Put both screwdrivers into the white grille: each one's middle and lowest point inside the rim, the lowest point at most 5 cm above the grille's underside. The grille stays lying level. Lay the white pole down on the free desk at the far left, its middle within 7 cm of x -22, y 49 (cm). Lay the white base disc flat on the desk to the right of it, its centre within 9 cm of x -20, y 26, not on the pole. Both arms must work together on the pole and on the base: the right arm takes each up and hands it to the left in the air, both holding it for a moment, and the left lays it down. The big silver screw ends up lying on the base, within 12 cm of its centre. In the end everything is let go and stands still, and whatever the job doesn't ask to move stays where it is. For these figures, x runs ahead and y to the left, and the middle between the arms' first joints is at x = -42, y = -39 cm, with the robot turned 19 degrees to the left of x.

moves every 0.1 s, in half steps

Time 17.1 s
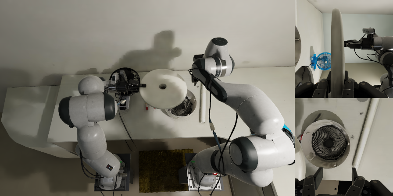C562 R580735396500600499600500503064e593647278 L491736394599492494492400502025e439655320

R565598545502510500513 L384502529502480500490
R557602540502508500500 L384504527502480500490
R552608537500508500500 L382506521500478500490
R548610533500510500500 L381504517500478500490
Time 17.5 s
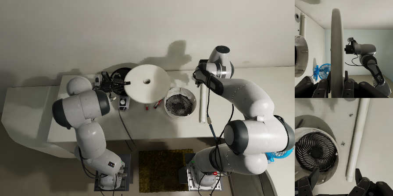C562 R592757403500600499600500496072e591647291 L466737400599493511493400500025e432656321

R544612533500510500500 L382504511500478500490
R544610533502510500500 L382504505500478500490
R546610533502510500500 L381508497502476500490
R546612531502508500500 L379508493502474500490
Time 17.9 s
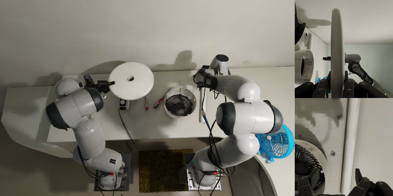C562 R602780409500600500599500488072e589651309 L440738401595493529493400498025e425656322

R542606532500508500500 L381508483500474500490
R542598532500508500500 L383508477498472502490
R531570525502506500500 L386508468498472502490
R520550518502504502500 L389510460498470502490
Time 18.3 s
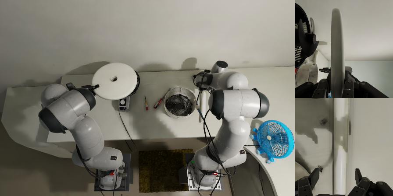C562 R609798414500600500598500482072e587657324 L417740397588494547495400498025e419656320

R507520509 L394510449498472504490
R505506506 L397510443498470504490
L401512436498472502490
L402518432500472502490
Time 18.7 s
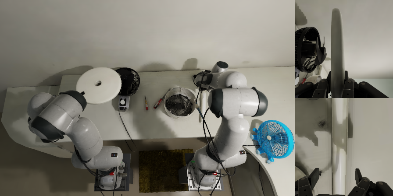C562 R610800415499600500598501482072e587659327 L391743384573498568497400499025e412655315

L408534434500472502490
L410546435498472502490
L422566446496474504490
L431576453495478507490
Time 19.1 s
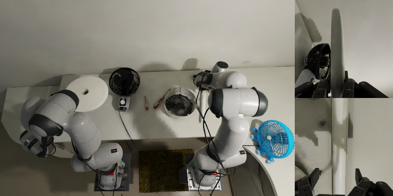C562 R610800415499600500598501482072e587659327 L373754371558502582500400502025e404661320

L448592467491490507490
L461600472487500509490
L476606484487504509490
L485610490487502509490
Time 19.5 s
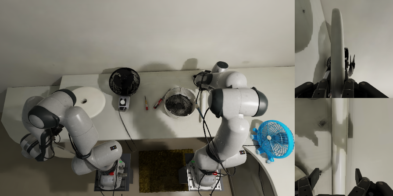C562 R610800415499600500598501482072e587659327 L365776366555514582507401512025e394673330

L495600494491500507490
L498590498493502507490
L500564500
L500550498
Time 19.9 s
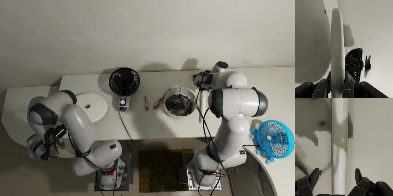C562 R610800415499600500598501482072e587659327 L365793366555520581511402517025e388682335

L502534496
L502528496
L502514498
L502504498
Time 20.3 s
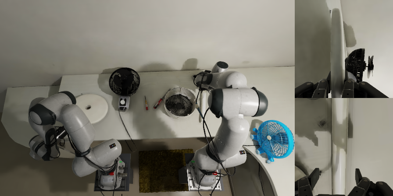C562 R610800415499600500598501482072e587659327 L365798366555519582510402516025e385686336

L502502496
L504502496
L504502496
L504502496
L502502496
L502502496
L502502498
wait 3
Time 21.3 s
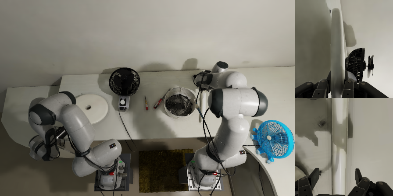C562 R610800415499600500598501482072e587659327 L365798366555519581510402516025e386686336

R500526500 L500512498490500505514
R500550498 L500522498483500510510
R498574500 L500526502476500517521
R498576504 L502524504476498517514
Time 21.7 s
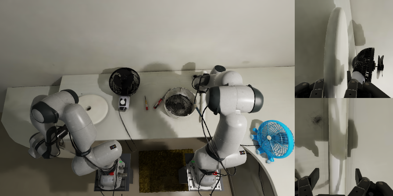C562 R610811414500600500598500482072e587663333 L365802365554533578518405527039e391683338

R499556506 L503528506476498517520
R501538506 L503532506476498517513
R498514504500502500460 L501528506477498515516
R498506502500502500460 L498524504481498514509
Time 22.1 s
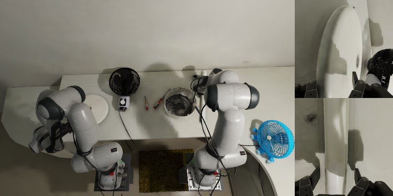C562 R610817415500600500598500481064e587666337 L366807366550550571528413541059e399678339

R498502502500500500460 L491512491491498507506
R500504502500500500460 L482508480496496502500
R502504502500500500460 L475502471
R500504502500500500461 L476504468
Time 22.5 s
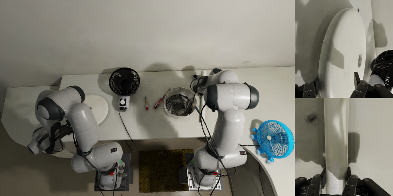C562 R610817415500600500598500481040e587666337 L363808362548552571528415543062e399677339

R500478502500500502461 L477504470
R500450502500500502461 L477504470
R492402497499496508490 L474500465
R481378488500494514490 L472496463
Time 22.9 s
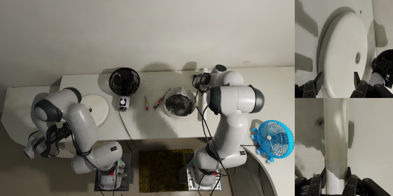C562 R609808415498600500598502482040e587662332 L359808357548552571529415543062e395679337

R458378480500494520490 L485468477496506504500
R443390474500494522490 L499444494495510507500
R414408467500492522490 L541422526493518509510
R403416462502492522490 L574424534491524511510
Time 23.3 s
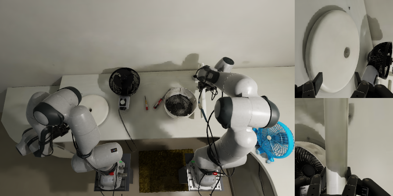C562 R595782410482598500598518488040e589652311 L363794357554554565536416540068e403667328

R393432455502494522490 L600440545491522511508
R391440456502494522490 L600448549491516511500
R387450456502494520490 L595458544493512509500
R433470475501496512490 L557476528495506507500
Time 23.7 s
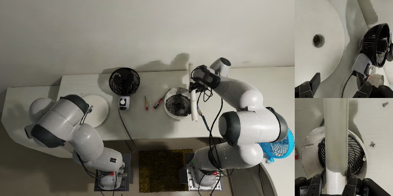C562 R573771401469595501595531492040e589648296 L383782367558560555546420538072e416651303

R432474471501496512490 L560476530497504506500e450486296
R412468465502496514490 L583470539495510509500
R372454450502494518490 L616452566497516512500e474510338
R376458449502496514490 L611454556495516513500
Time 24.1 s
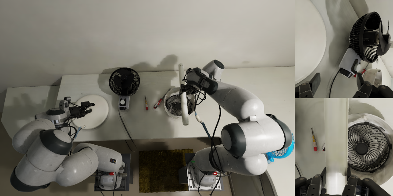C562 R553764393460592500591540496040e589647287 L403774376561562549553422534072e410651271

R386468454502498514490 L607474541491518511500
R383468456502496516490 L608464549493516513500
R378466455502496518490 L609456542495514511500
R387468456502496518490 L610460530495516511500
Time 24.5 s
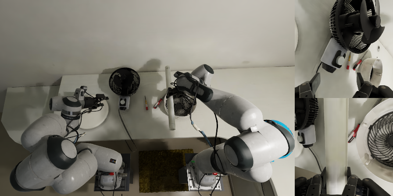C562 R529758383450587499587550499040e589647280 L427766384564568536562427528072e413651268

R393472459502496518490 L610460532495516511500
R416476469502496514490 L614460532495516511500
R441482478501498510490 L613458526497516510500
R473490493 L615458520497516510500
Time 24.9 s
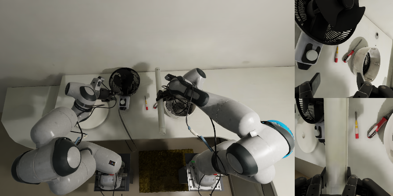C562 R514754377443582498582557502040e589647278 L449758388564573525569431522072e414650269

R490494497 L617458517497514510500
R500496502 L616458513497516508500
R498494502 L618458513497516508500
R498494500 L618458513495516509500
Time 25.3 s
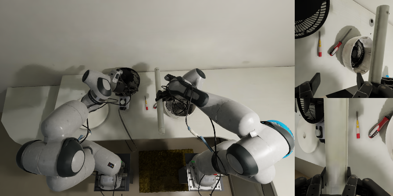C562 R513754377443582498582557501040e589647278 L478748390562577513576437512072e418649274

R498494500 L620458513497516510500
L614462512497516508500
L608462512497514508500
L582472511497510506500
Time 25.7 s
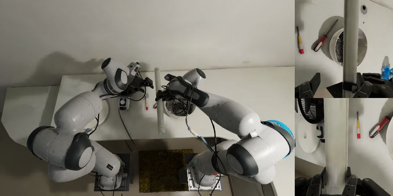C562 R513753377443582498582557501040e590647277 L501740390558581503581442504072e424647281

L560478512498506504500
L525492507
L509496505
L501500506
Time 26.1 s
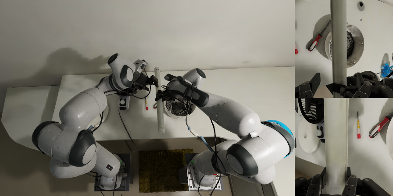C562 R513753377442582498582558501040e590647277 L507738391557582500582443502072e427647284

L501500506
L503500506
L503500506
hold
hold
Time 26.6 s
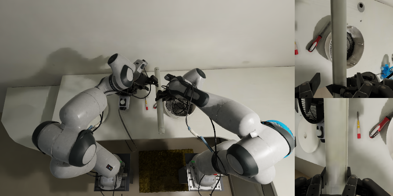C562 R513753377442582498582558502040e589647277 L507738392557582501582443503072e427647284

hold
hold
hold
L514520500
L528540501
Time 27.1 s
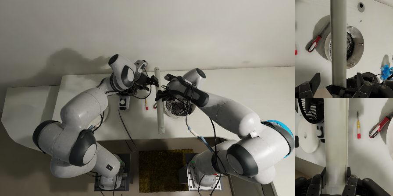C562 R513753377442582498582558502040e589647277 L507739392557582501582443503072e427647285

L542560501
L545562503
L534548502
L525534503
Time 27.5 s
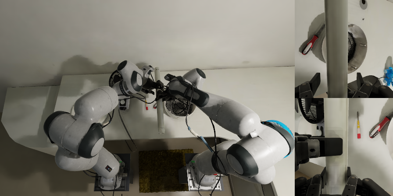C562 R513753377442582498582558502040e589647277 L516752392557582501582443503072e434647292

L510512503502502500460
L502502502502502500460
L500498502500500500460
L500500500500500500460
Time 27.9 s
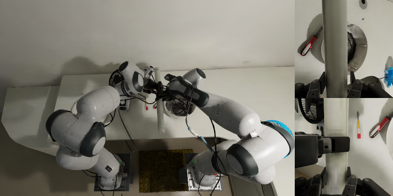C562 R513753377442582498582558501040e589647277 L517753392557582502582443502044e435647294

L500500500500500500460
L504498498500502498460
L502498498500502498460
L502498498500500498460
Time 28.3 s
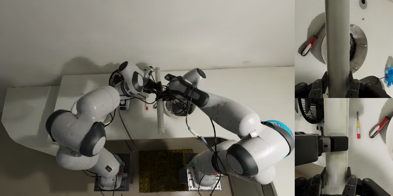C562 R513753377442582498582558501040e589647277 L517753392557582501582443502041e435647294

hold
hold
hold
L504498500
L504498500
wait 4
R498500500500500500527
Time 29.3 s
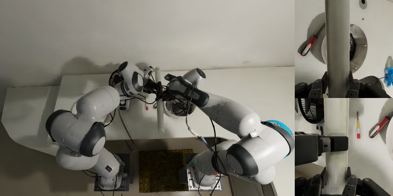C562 R513753377443582498582557502040e589647277 L517753392557582502582442502041e435647294

R500500500500500500527
R500498500500500500527
R504500502500500500519
R514490502500500500510 L492502505
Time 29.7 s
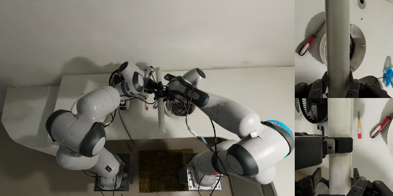C562 R512753377442582498582558502065e590647277 L518753392558581502581442502041e435647294

R522478502 L492502503
R534458500 L478488502499502506490
R540448500 L464474504499500510490
R540450500 L420472507499500512490
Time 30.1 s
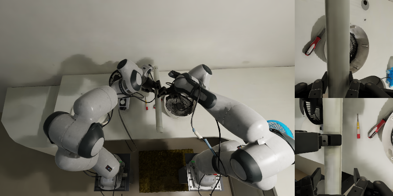C562 R519744377442581499581558502066e592648272 L512750393554584502584446502041e433647291

R536456498 L390486508499500512490
R538492516497508494464 L362500509499500510490
R546522533495516490464 L364498511501500508490
R564552555493524487467 L366500509499502506490
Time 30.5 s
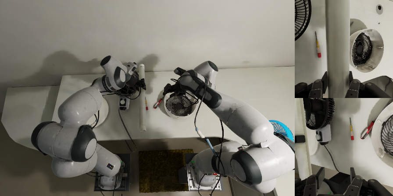C562 R527743381445584501583555493048e592648271 L485749395549587502587451502041e426647286

R578560570490530483477 L364502509499502506490
R589562577490530483487 L366502511499500508490
R587562577490528485500 L366502511499500508490
R587564577492530485500 L368504510499502508490
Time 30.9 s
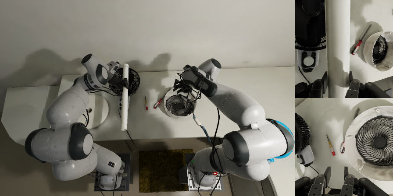C562 R545756397455589506585545470030e588647285 L456750397544590501590456503041e423647284

R589566577490532483500 L365504513499502510490
R585566575490532483500 L367506513499502512490
R587568577490532483500 L367508513499502512490
R587570577490534481500 L365514515499500512490
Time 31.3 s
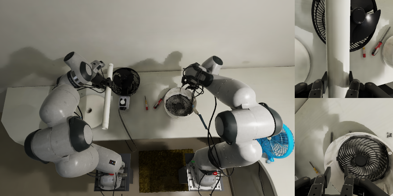C562 R563770412468594509579532447030e586649303 L427751400536593501593464503041e422647288

R584572573488536479500 L367518515500500516490
R584574573486540479500 L371526514498502516490
R584576573486542479500 L371534512498502514490
R582580572490534481500 L371544514499500510490
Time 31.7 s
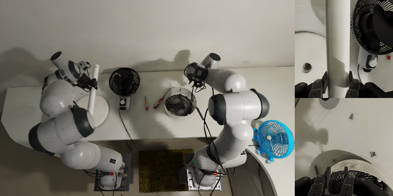C562 R581786427484598507563516424030e585657323 L400757402526597500597474503041e423649298

R578582570492526485500 L373546514501500510490
R571582563490528485500 L377548515501500508490
R567582557490530483500 L375552516499502508490
R540560536490526485500 L375554518499502508490
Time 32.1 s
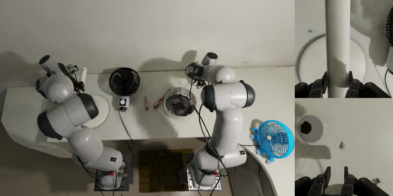C562 R594804439496600503546504411030e584669340 L373768404519598500598481503041e423653314

R520542518493522487500 L377554517501500508490e477540585
R509512505495512492500 L379554515501500508490e466546576
R506502501 L377556513501500506490
R506500499 L381562519499502508490
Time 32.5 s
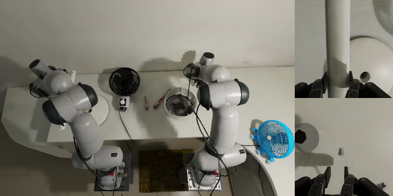C562 R596807440500600500539500408030e581673343 L347780406513599500599487503041e417663330

R506500499 L386570521499502508490
L391580516501500510490
L395584513501500510490
L427598512502502514490
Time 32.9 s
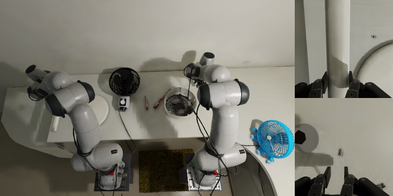C562 R596807440500600500539500408030e582673343 L325797409505600500600495503041e408678343

L453608513500502514490
L485592508501500510490
L494568503e479532512
L496536502e480516500
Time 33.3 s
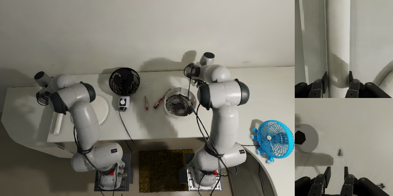C562 R596807440500600500539500408030e582673343 L322815410500600500600500503041e405687349

L494528499
L496516500
L500508504
L500500500
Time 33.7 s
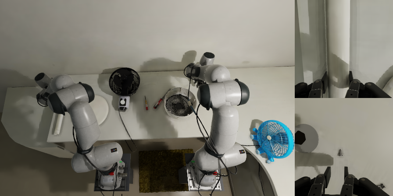C562 R596807440500600500539500408030e582673344 L321817410500600500600500503041e403688349

hold
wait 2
R517510506 L500500500500500500522
R534518512 L500500500500500500522
R538538514 L500502500500500500522
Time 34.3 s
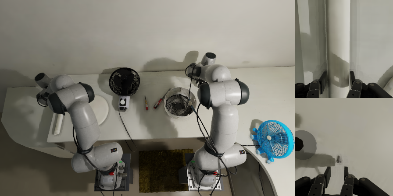C562 R601810442501600499539499408030e583675346 L321817410500600500600500503052e403688349

R523548512 L500502500500500500514
R505542508 L500474498500498500505
R498526504 L500444500500494500500
R496512502 L503398492498490498500
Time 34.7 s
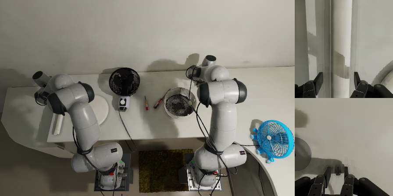C562 R603817443501600499539499408030e584680350 L321809410500600501600500506062e405684347

R498514502 L504378483498486498500
R500512502502500502471 L504386445498484500500
R498506502502500502471 L504408409498484500500
R498498500500500502474 L507446377498484500500
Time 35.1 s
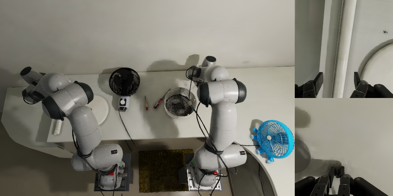C562 R603819443500600500539500408013e584681350 L321787397501600500598499517062e410669336

R496502500500500500483 L506464369500486502500
R498500500500500500492 L506480369500488502500e509440415
R498500500500500500492 L507482377500488500500e507446413
R500500500500500500492 L502482407498490500500
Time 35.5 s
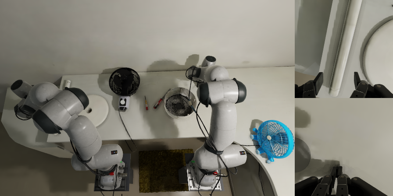C562 R603819443500600500539500408009e584681350 L322782371501600500596499527062e412658320

L501488434498494502500
L501496474
L501500492
hold
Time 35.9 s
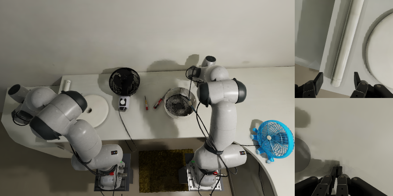C562 R603819443500600500539500408009e584681350 L322781365500600500596500528062e413655314

hold
hold
hold
hold
R500474500502498500492
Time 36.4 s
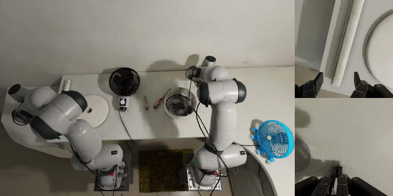C562 R603818443500600500539500408009e584679349 L322781365500600500596500528062e413655315

R498446500502494500492
R475408489504480502492
R453392479506468499492
R424394470508468499492
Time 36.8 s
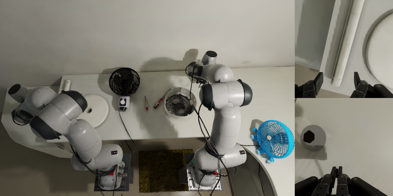C562 R596800442499600504554504416009e583669340 L322781365500600500596500528062e413655315

R412404463508472499492
R401416462508468499492
R399420463508466499492
R391430462508466499492
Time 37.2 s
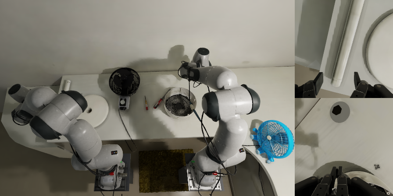C562 R574782435498600510573508432009e580658325 L322781365500600500596500528062e413655315

R389440460510464499492
R385450458510466499492
R383456458510468499492
R379462459508470499492
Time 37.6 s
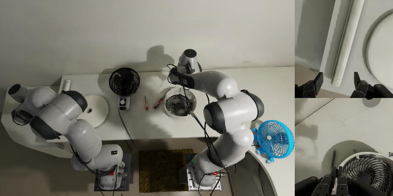C562 R548771427495599515588512453009e578653314 L322781365500600500596500528062e413655315

R377466461508472499492
R377472461508474499492
R377474461508474499492
R377476459508472499492
